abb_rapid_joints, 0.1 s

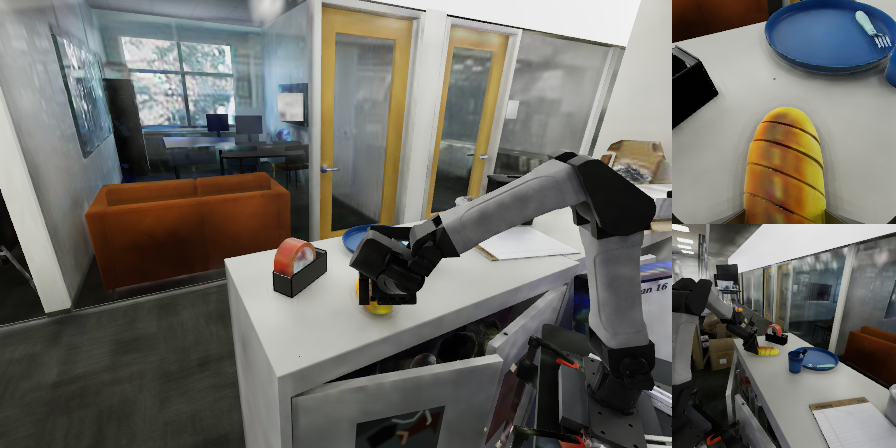R joints 23 110 77 -31 53 62, 430 60 18, 55 -63 -55, -77 -63 -5, 63. Camera 197 624 434, 49 -79 -37, -85 -53 2
MoveAbsJ [22.8,110.1,76.7,-30.8,52.8,62.1], vmax, fine, tool0;
g_MoveTo 63.2;

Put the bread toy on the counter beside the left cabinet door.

MoveAbsJ [22.8,110.9,78.3,-31.2,53.8,62.7], vmax, fine, tool0;
g_MoveTo 30.4;
